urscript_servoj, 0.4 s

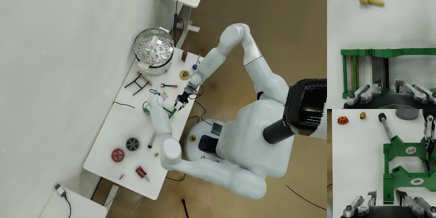R joints 38 48 -126 100 72 15 -8, 413 -99 70, 20 67 -71, 96 -28 0, 37. L joints -26 -86 93 -61 -37 31 50, 548 -31 65, 4 -5 -100, -96 29 -5, 23. Camera 390 213 1336, 9 -21 -97, -93 -37 0
servoj([0.6682, 0.8463, -2.2012, 1.7439, 1.2544, 0.2641, -0.1387]) # right
rq_move(152) # right
servoj([-0.4526, -1.5027, 1.6269, -1.0596, -0.6520, 0.5424, 0.8751]) # left
rq_move(191) # left

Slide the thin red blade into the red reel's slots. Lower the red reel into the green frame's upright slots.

servoj([0.6249, 0.6839, -2.2086, 1.7627, 1.3067, 0.3447, -0.2058]) # right
servoj([-0.5232, -1.1989, 1.5292, -1.3846, -0.5969, 0.4121, 0.7856]) # left
rq_move(190) # left
